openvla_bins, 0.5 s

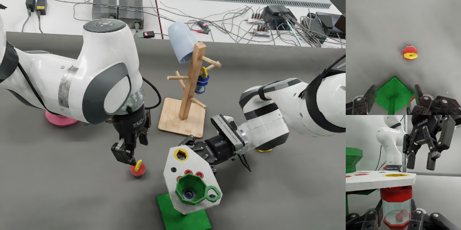R 10 139 777, -86 26 -43, -47 -72 51, 40. L -87 93 716, 7 69 72, 37 -69 62, 62. Camera 787, 14 -64 -75

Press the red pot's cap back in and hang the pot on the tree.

128 128 128 128 128 128 2 110 132 168 117 143 115 185
